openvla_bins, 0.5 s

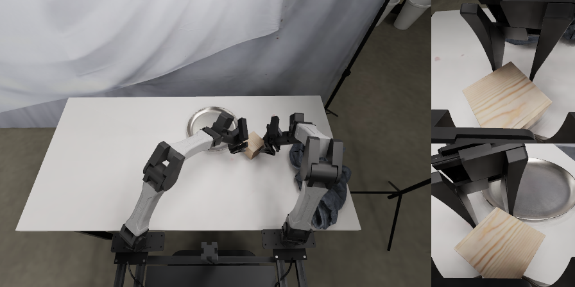R 215 14 1045, -80 11 59, 24 -84 49, 49. L 126 9 1057, 83 18 53, 6 91 -40, 49. Camera 975, -1 -48 -88

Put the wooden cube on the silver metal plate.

120 128 128 128 128 128 159 137 129 128 129 127 128 159
